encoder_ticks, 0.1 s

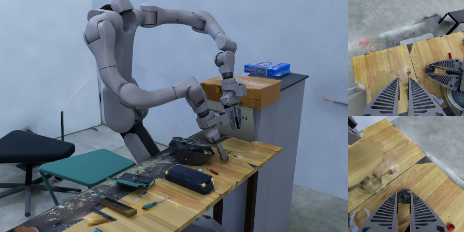R joints -60 -18 -40 -94 57 -74 -29, 515 -1 35, 35 23 -91, 54 -84 -1, 32. L joints -2 44 107 -95 -112 49 26, 549 115 142, 25 -17 -95, -56 -83 1, 22. Camera 882 -1666 849, -33 88 -34, 94 35 0
1366,1839,1594,983,2695,1205,1720,32,2023,2551,3266,967,771,2606,2347,22

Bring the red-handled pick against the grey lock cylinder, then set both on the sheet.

1392,1833,1570,1009,2728,1221,1698,0,2023,2551,3266,966,771,2606,2347,23
